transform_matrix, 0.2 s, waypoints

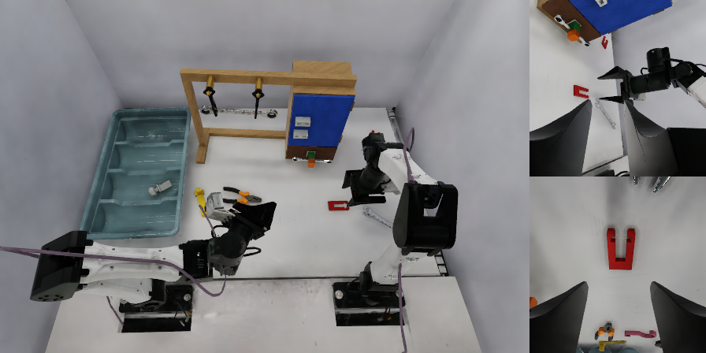R 297 -286 77, 4 -1 -100, -100 -2 -4, 65. L 177 -12 242, 93 -37 -10, -9 -46 88, 35. Camera -167 10 942, 53 -2 -85, -2 -100 1
right matrix: 0.021 -0.999 0.045 0.297 -1.000 -0.021 -0.006 -0.286 0.007 -0.045 -0.999 0.077; gripper: 0.065
left matrix: 0.367 -0.090 0.926 0.177 0.810 -0.459 -0.366 -0.012 0.458 0.884 -0.095 0.242; gripper: 0.035

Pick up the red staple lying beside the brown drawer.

right matrix: 0.012 -1.000 0.012 0.295 -1.000 -0.012 0.013 -0.284 -0.013 -0.012 -1.000 0.067; gripper: 0.066
left matrix: 0.340 -0.074 0.937 0.180 0.809 -0.485 -0.332 -0.005 0.479 0.871 -0.105 0.234
